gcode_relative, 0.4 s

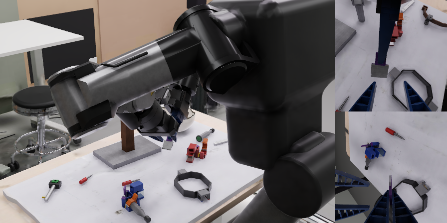R 338 -32 134, -26 65 -72, 26 -67 -70, 4. L 306 14 149, 18 -66 -73, -90 -41 16, 39. Camera -554 884 768, 65 -65 -40, -71 -70 0

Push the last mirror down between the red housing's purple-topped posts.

T1 G91 G1 X4.8 Y-19.9 Z-2.8 A-6.8 B-2.6 C1.4 S0.0
T2 G91 G1 X-7.3 Y-10.7 Z-4.2 A-3.3 B5.3 C3.4 S38.3
